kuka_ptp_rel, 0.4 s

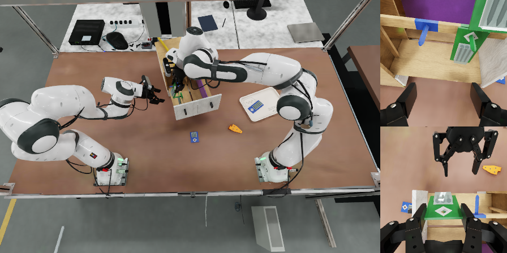R joints 36 16 23 -89 9 117 -52, 346 87 360, -9 31 -95, 96 28 1, 57. L joints -34 -19 -7 -155 -90 155 106, 368 183 242, 23 -71 -67, -93 -36 7, 78. Camera -274 -8 1192, 41 1 -91, -1 -100 -2

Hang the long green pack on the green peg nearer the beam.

R: PTP_REL {A1 4.10, A2 5.18, A3 -0.57, A4 5.23, A5 -3.62, A6 -0.26, A7 4.17}
R: GRIP(16.7)
L: PTP_REL {A1 3.50, A2 0.36, A3 1.06, A4 -1.31, A5 6.32, A6 0.84, A7 -6.11}
L: GRIP(78.0)
